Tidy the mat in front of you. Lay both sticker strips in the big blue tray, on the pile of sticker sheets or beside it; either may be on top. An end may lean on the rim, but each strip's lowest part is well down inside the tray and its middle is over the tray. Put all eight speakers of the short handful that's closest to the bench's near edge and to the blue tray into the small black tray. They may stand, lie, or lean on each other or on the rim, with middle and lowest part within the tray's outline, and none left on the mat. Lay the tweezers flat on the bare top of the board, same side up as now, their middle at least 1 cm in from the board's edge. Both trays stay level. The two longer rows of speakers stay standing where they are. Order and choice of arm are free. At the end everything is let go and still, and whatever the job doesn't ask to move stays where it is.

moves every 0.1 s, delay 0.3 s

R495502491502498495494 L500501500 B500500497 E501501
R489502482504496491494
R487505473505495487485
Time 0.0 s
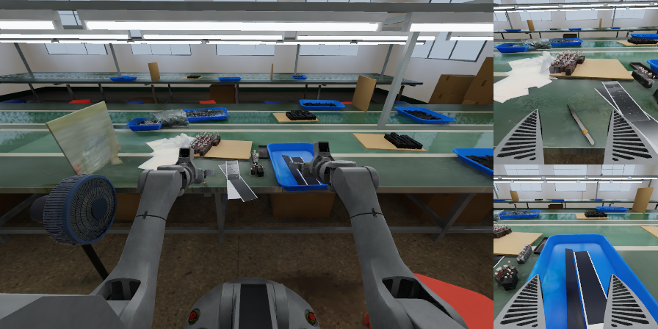C531 R562619436497544590600501503119e553599277 L444627431496548588600502503119e437599276 E500530

R486505469506495484489
R493505480503497490500
R493505479503497490490
R487502473506495486490
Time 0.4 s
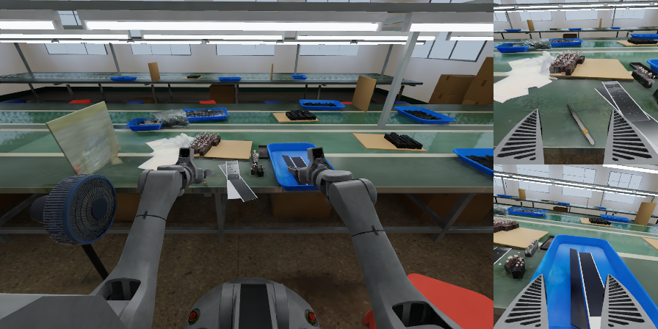C531 R557619429497539592599486509103e556603268 L444627431496548588600502503119e437599276 E500530

R483505468506494484485
R485506468506494483490
R484506469506494483486
R483506469506494484491
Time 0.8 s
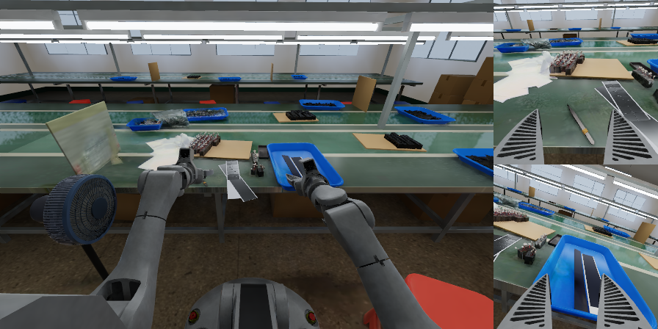C531 R552620419498533594594468513087e561607255 L444627431496548588600502503119e437599276 E500530

R481507473506494484488
R480508475506493484492
R478508479507493484491
R477510482507494483495
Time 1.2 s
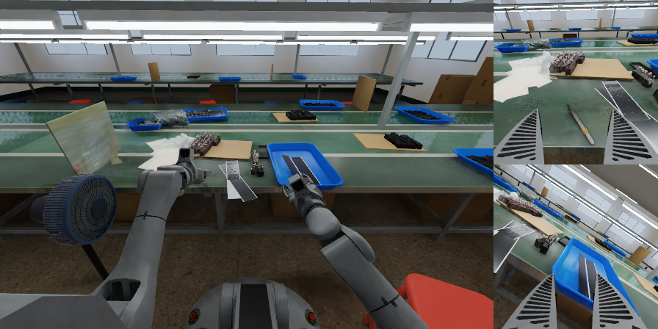C531 R544622407497525597582445517067e569608242 L444627431496548588600502503119e437599276 E500530

R475512486506494483493
R474512489506494484500
R473511495506494484500
R472511498507494484500
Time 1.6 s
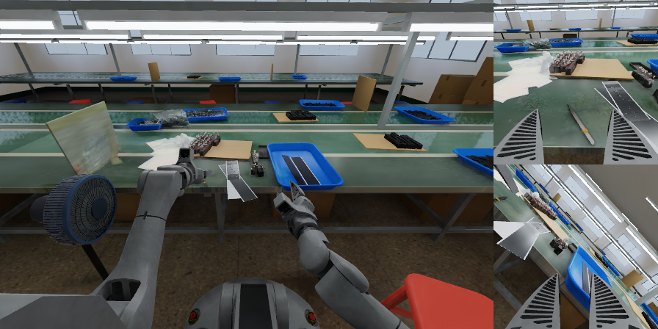C531 R535625399492517598565426518054e575607236 L444627431496548588600502503119e437599276 E500530

R471511501507494484500
R469512503507494483500
R469511505507494484500
R470511505507494484500
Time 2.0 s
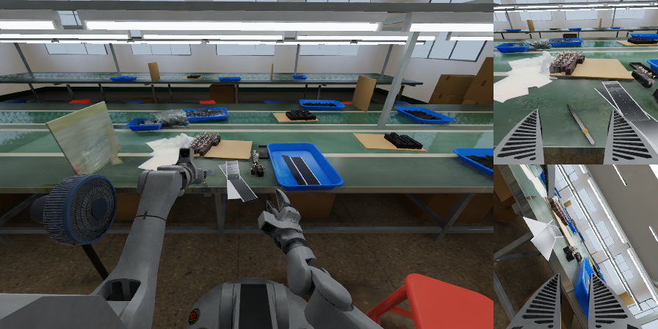C531 R523631396487511599544412516051e576607238 L444627431496548588600502503119e437599276 E500530

R472510505506495485496
R477508505505496487500
R482505505505497490500
R486504507504498493500
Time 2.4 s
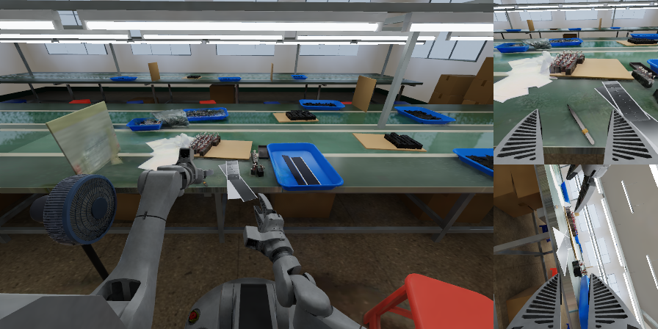C531 R509637396479506598521403510050e573607244 L444627431496548588600502503119e437599276 E500530

R488503508503499495500
R490500508502499496500
R492500506502499497500
R494501505501499497500
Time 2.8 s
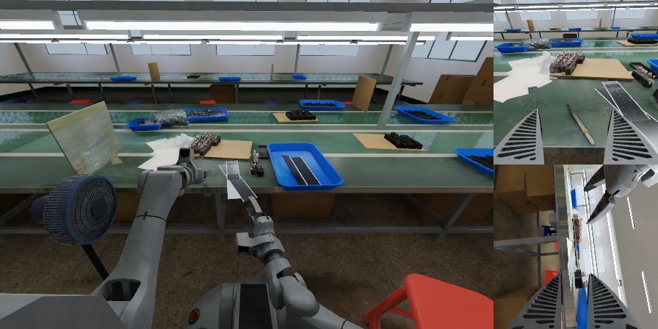C531 R501640397475504597507400506046e570607249 L444627431496548588600502503119e437599276 E500530

R494500504501499497500
R494500505501499497500
R494502505
R495501504501500498500
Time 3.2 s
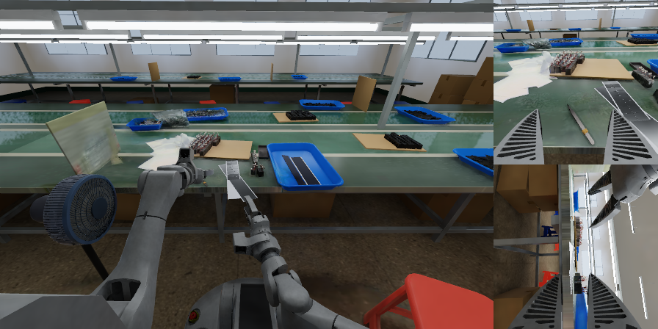C531 R498641399474503596503400504046e567607252 L444627431496548588600502503119e437599276 E500530

R496500502
R499498502
R500498501
R500498500
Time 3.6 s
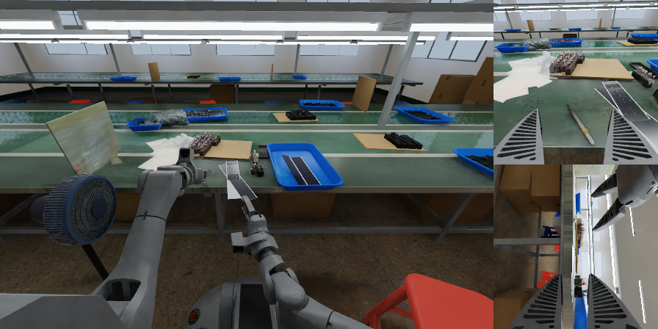C531 R496642400473503596500400503046e566607254 L444627431496548588600502503119e437599276 E500530

R500498500
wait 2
R496501512500500500483
R494504521500500500483
R492504521500499501494
R493501518500499501489
R495499515500500500488
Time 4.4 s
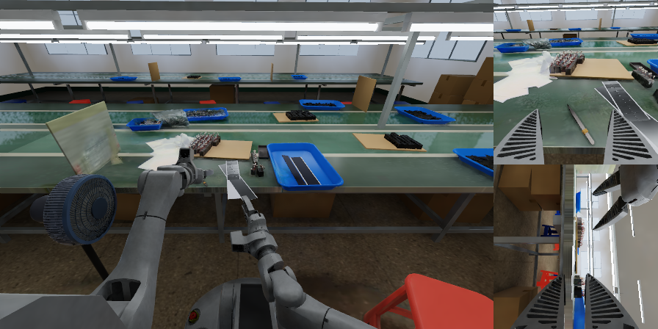C531 R496642403474503596499400502032e564607256 L444627431496548588600502503119e437599276 E500530

R495499513500500501495
R496500510
R497500509
R497500508
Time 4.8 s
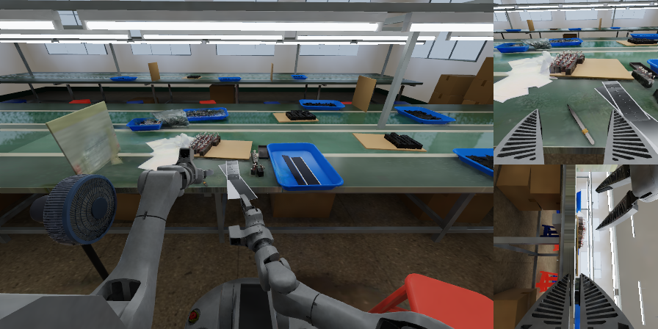C531 R494643410473502596498400502015e559605262 L444627431496548588600502503119e437599276 E500530

R497500508
R498500508
R498499506
R499499503500500500490
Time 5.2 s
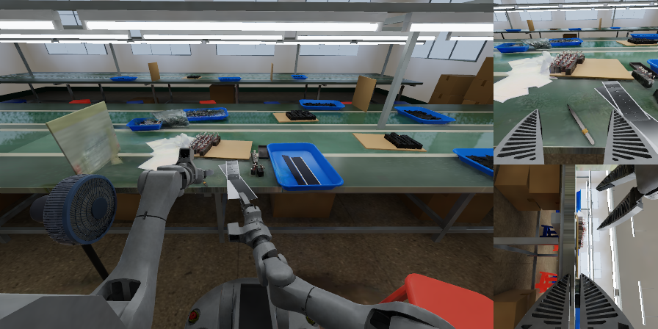C531 R492643413473502596499400502015e556604264 L444627431496548588600502503119e437599276 E500530

R499500502500500500490
hold
hold
hold
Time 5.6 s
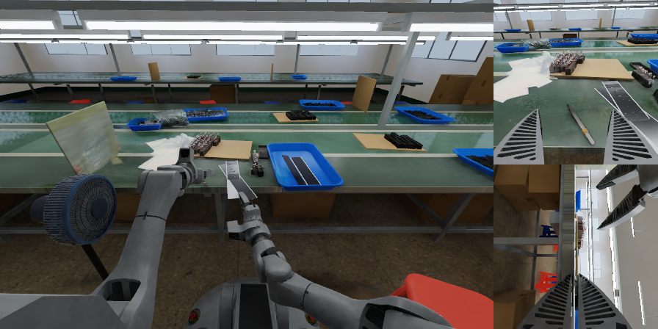C531 R492643415473502596499400502005e555604266 L444627431496548588600502503119e437599276 E500530

hold
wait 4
R508492491 L501497494499505504488
R515482482 L501494487498510507488
R525478484 L498496482497511509479
